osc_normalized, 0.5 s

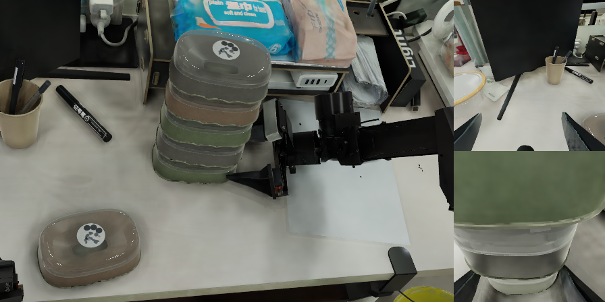R 461 -83 22, 14 93 -34, 99 -14 2, 82. L 244 328 143, 98 12 -13, 12 -99 -4, 88. Camera -105 192 772, 59 -27 -76, -17 -96 21

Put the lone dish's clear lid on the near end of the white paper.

[-0.064, 0.017, -0.003, 0.009, 0.001, -0.168, -0.75, 0.000, 0.000, 0.000, 0.000, 0.000, 0.000, -1.00]
